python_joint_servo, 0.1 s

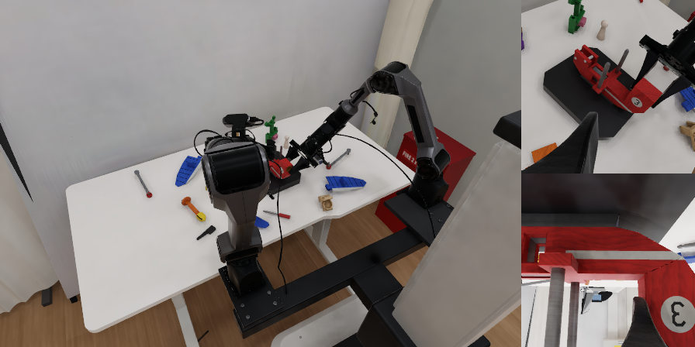R joints 20 125 -59 87 51 33, 307 -10 99, -3 83 -56, -100 -5 -1, 42. L joints -10 69 -30 -81 37 92, 265 133 263, 48 -68 -56, -70 -68 23, 100. Camera -392 449 840, 66 -33 -68, -45 -89 0
right.servo_j([0.341, 2.178, -1.034, 1.520, 0.886, 0.578])
right.gripper.move(0.042)
left.servo_j([-0.167, 1.211, -0.526, -1.409, 0.648, 1.606])
left.gripper.move(0.100)

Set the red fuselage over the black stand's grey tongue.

right.gripper.move(0.055)
